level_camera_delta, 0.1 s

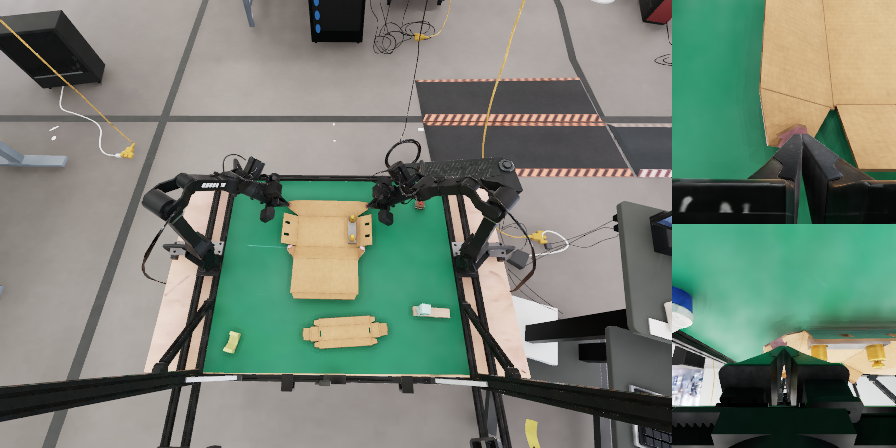R 123 982 522, -71 70 3, -4 0 -100, 0. L -200 984 532, 71 71 -3, -3 -1 -100, 0. Camera 1027, -1 91 41, 100 1 0

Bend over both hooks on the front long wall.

R512508504501500500500 L488508504500500500500
